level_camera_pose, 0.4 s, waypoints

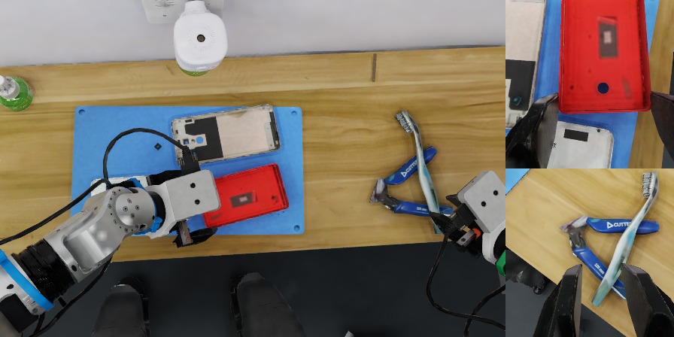R 306 779 88, -42 77 47, 77 2 64, 29. L -14 819 94, 61 77 16, 27 -1 -96, 65. Camera 864, 6 98 18, 100 -6 0
R577695272458577547577502564029 L497705274561577516527499404065

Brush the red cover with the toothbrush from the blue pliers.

R577694272458577548577502564030 L497705274561578516527499404023
